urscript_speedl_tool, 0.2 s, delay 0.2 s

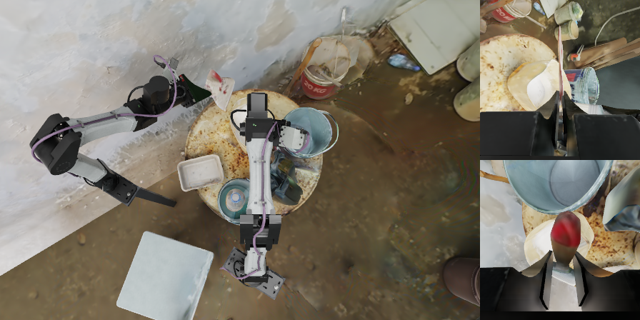R 94 928 308, 49 84 23, -15 34 -93, 27. L -121 933 449, 73 35 59, 52 -84 -15, 4. Camera 1194, -1 98 22, 100 1 0

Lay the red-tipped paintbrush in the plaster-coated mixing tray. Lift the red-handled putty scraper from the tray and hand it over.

speedl(in_tool([-0.249, 0.128, 0.041, -0.21, -0.30, -0.39]), a=5) # right
rq_move(255) # right
speedl(in_tool([0.000, 0.000, 0.000, 0.00, 0.00, 0.00]), a=5) # left
rq_move(255) # left
